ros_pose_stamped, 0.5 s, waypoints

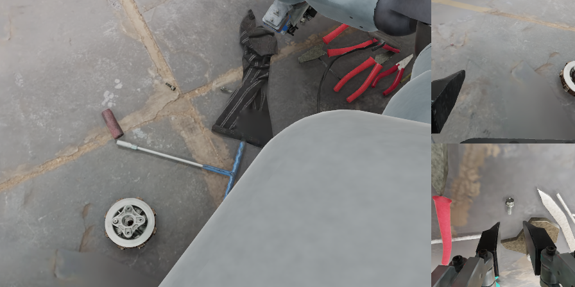R 348 -671 63, 0 -40 -91, 100 1 0, 24. L 295 202 237, 80 -14 -58, -16 -99 1, 101. Camera 88 28 1203, 19 -25 -95, -80 -61 0
right_pose: {position: {x: 0.3480, y: -0.6711, z: 0.0633}, orientation: {x: 0.689, y: 0.694, z: -0.146, w: 0.146}}
right_gripper: {position: 0.0242}
left_pose: {position: {x: 0.2949, y: 0.2021, z: 0.2368}, orientation: {x: 0.886, y: -0.072, z: 0.456, w: 0.041}}
left_gripper: {position: 0.1014}

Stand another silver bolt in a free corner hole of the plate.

right_pose: {position: {x: 0.3489, y: -0.6794, z: 0.0134}, orientation: {x: 0.695, y: 0.689, z: -0.146, w: 0.145}}
right_gripper: {position: 0.0238}
